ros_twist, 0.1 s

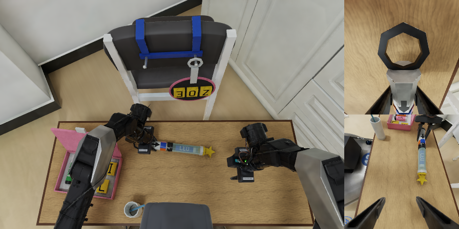R 323 -189 451, -1 34 -94, 100 2 0, 59. L 435 94 346, -3 -39 -92, 100 -9 0, 32. Camera 160 -1 1276, 41 3 -91, 2 -100 -2

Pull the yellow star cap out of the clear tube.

right_twist: {linear: {x: 0.000, y: 0.000, z: 0.000}, angular: {x: 0.00, y: 0.00, z: 0.00}}
right_gripper: {position: 0.060}
left_twist: {linear: {x: 0.000, y: 0.000, z: 0.000}, angular: {x: 0.00, y: 0.00, z: 0.00}}
left_gripper: {position: 0.018}
